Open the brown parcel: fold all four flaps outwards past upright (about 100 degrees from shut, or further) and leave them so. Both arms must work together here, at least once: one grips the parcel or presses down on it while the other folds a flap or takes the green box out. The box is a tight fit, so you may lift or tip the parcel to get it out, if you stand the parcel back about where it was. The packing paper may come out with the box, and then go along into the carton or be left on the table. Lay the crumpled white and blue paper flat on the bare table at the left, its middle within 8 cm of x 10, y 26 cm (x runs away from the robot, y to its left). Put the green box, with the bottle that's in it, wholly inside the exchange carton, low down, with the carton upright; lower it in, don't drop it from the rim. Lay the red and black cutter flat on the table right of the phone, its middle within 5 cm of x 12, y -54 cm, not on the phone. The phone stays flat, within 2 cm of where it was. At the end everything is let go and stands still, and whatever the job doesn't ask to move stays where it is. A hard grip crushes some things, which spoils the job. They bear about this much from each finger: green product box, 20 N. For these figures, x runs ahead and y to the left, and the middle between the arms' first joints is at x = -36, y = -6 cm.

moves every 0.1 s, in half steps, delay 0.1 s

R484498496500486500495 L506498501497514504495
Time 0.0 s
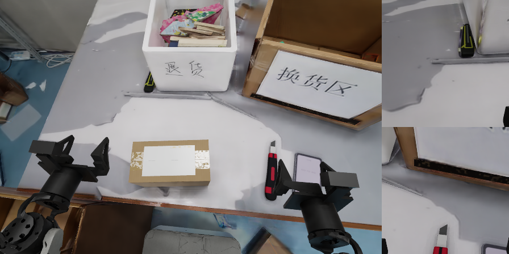C568 R560617272509540591600497492089e541601115 L432613287507534594600503491089e425603128

R469494491502470502495 L514496500495528507495
R456494483504452503490 L516494500494544511490
R456492481504448501490 L510492504496542512490
R472492486502464500490 L508492503496534510493
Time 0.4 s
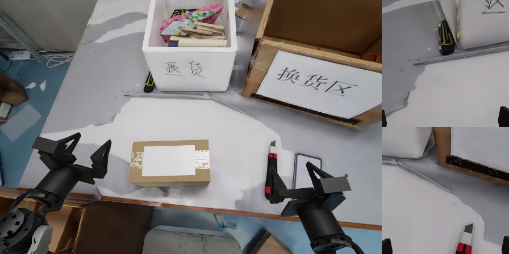C568 R553617270487539591599500515079e551599112 L436612287524537590596506472079e413602131

R468492487504460501490 L508494501494534511490
R477492492504474501490 L510494500495528507490
R460492486504462503490 L512496502495534509494
R479496491502474500490 L508496501496528510500
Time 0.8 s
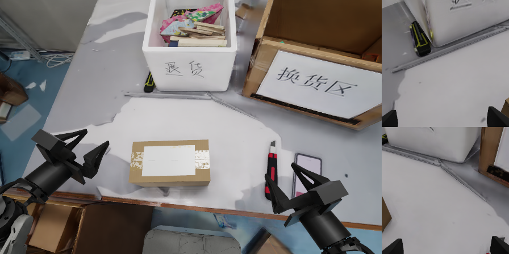C568 R546615267464537586592500539063e566596112 L438611287541542581587509451065e397600137

R469494489502462502490 L512496502495534509495
R481494495502476500490 L508496501497528508495
R467490491504464503490 L514494502495536509491
R478492497504476501490 L510494502497528508494
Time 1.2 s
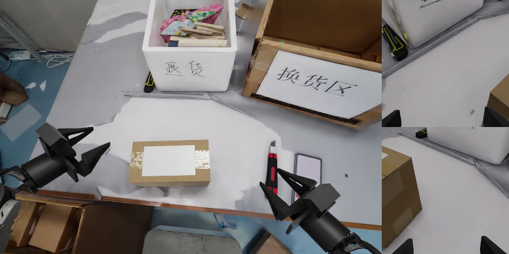C568 R540616263446537576582502558048e577594114 L440611288555547569574511433059e384597145

R465490493504462503490 L516492500494540511490
R455488487506450503490 L516492502496544512490
R467490493504464503490 L514494502496540510493
R476486498504466499490 L504488511496540512490
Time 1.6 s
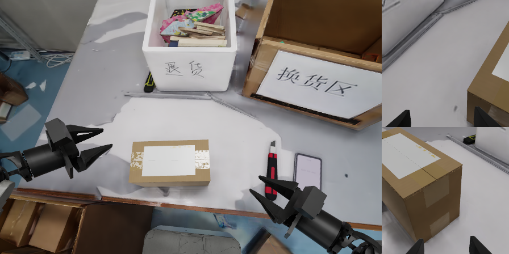C568 R531615260426534557562502579032e587592121 L444611287569552550553511416045e372592157

R463486490506452501490 L513490506494544511490
R463490490504462503490 L516494500495538509493
R489486508506478501490 L504484513500532510490
R498488510504490501491 L503488509499526508495
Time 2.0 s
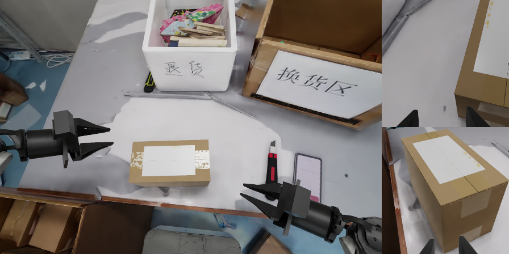C568 R525614257413533538541501591016e595592130 L447609287576558529528511405032e363586172

R479496495502480502493 L512496500496532510494
R488492500502488502495 L507492505499526508500
R495490507502494502495 L509492505497530508495
R503492509 L505490507497528506490
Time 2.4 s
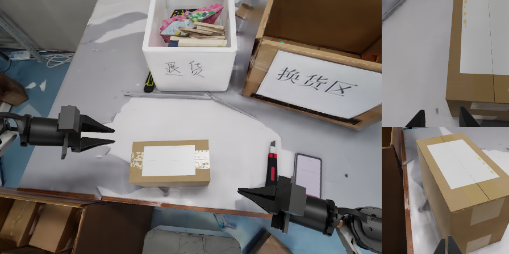C568 R522613256410532530532502595001e597592134 L449609287578562511508508401024e360582183

R501494504 L509492507497532508490
R501496504 L507490507499528508495
R499496504 L511490508498536510494
R500496502502500500505 L513488506496544510495
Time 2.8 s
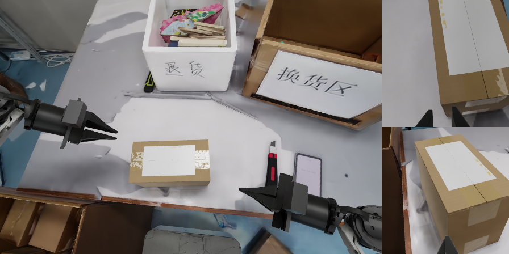C568 R523613256410531530532502595000e597592135 L451608287576565493486505401012e361580195

R500496502 L517490509495544509494
L517484511496540510495e519478586
L517486511499524504495e509480558
L507490507502512502500e502486529
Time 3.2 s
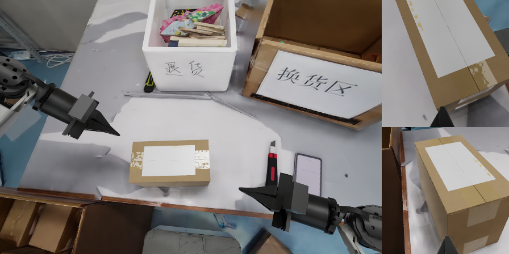C568 R523613257410531530532501595000e597592135 L453608287568569474464500407000e364578206

L497492504
L496502497
L497502495498500502505
L499502496
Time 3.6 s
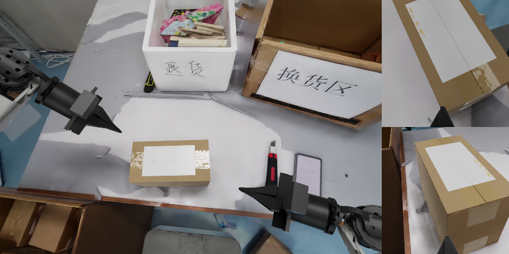C568 R523613257410531530532501595000e597592135 L454606288566569471459501409000e364577210

L499502496
hold
hold
R489512517501488508500 L521516485503494509500
R481524531502478514500 L543530472507490517500
